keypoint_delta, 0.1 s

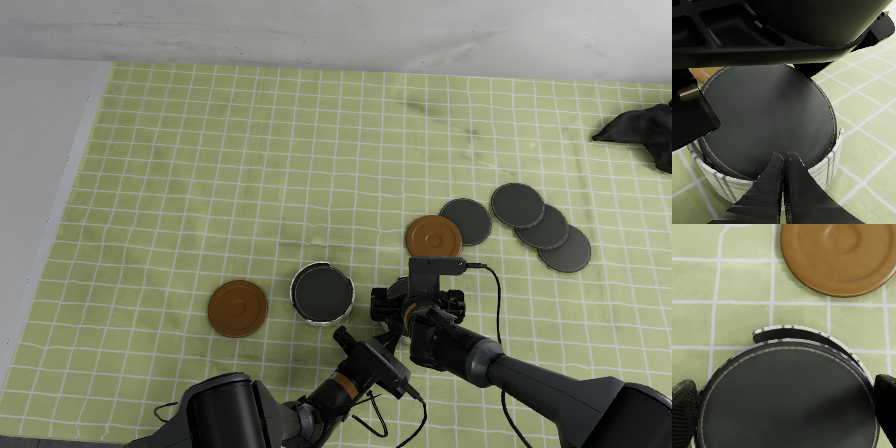R 139 873 275, 3 85 52, 100 -1 -3, 96. L 108 886 212, 65 34 68, 72 -1 -69, 0. Camera 931, 1 90 43, 100 -1 0

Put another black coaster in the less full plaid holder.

R500500500496500500505500500 L495517496495522493495521493
